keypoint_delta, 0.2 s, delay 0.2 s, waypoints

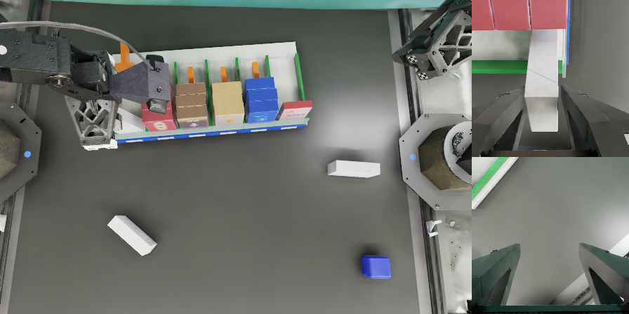R 295 461 288, -32 90 29, 67 0 74, 43. L -200 558 194, -3 100 4, 9 4 -100, 19. Camera 677, 4 98 21, 100 -4 0

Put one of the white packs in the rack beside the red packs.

R499500499500499502501499501 L551517505437490506440491483
